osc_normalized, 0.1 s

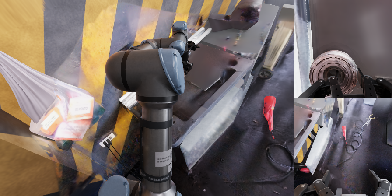R 376 -311 396, 46 -2 -89, 1 -100 3, 88. L 756 327 31, -1 -1 -100, -26 -97 1, 44. Camera 72 8 736, 44 48 -76, 49 -84 -24

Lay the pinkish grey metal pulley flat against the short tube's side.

[0.000, 0.000, 0.000, 0.000, 0.000, 0.000, -1.00, 0.000, 0.000, 0.000, 0.000, 0.000, 0.000, 0.91]
